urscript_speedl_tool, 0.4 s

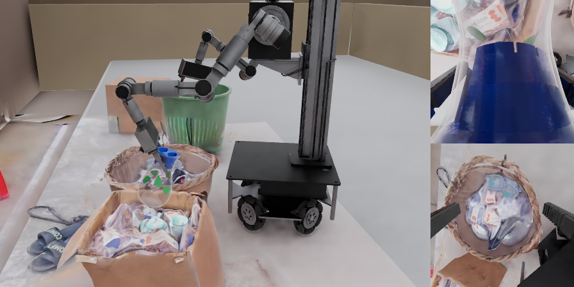R -144 501 2112, -34 94 5, 86 29 42, 92. L -184 602 1420, 43 90 3, -7 0 100, 81. Base. Camera 1103, 0 34 94, 100 0 0

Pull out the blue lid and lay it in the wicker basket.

speedl(in_tool([-0.001, 0.000, 0.000, 0.00, 0.00, 0.00]), a=5) # right
rq_move(0) # right
speedl(in_tool([-0.074, 0.076, -0.085, -0.10, -0.10, -0.22]), a=5) # left
rq_move(141) # left
set_base([0.000, 0.000, 0.003])
